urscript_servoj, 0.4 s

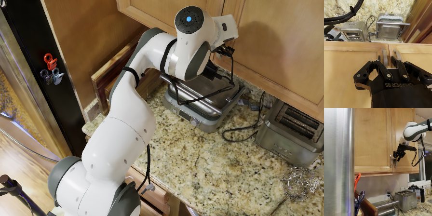R joints -3 -12 0 -104 -4 127 6, 631 -47 612, 57 -8 -82, 14 99 0, 41. Camera -134 -256 1480, 47 25 -85, 48 -88 0
servoj([-0.0502, -0.2020, -0.0071, -1.8080, -0.0665, 2.2240, 0.0998])
rq_move(131)

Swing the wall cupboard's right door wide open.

servoj([-0.0503, -0.2082, -0.0084, -1.8292, -0.0640, 2.2401, 0.0934])
rq_move(129)
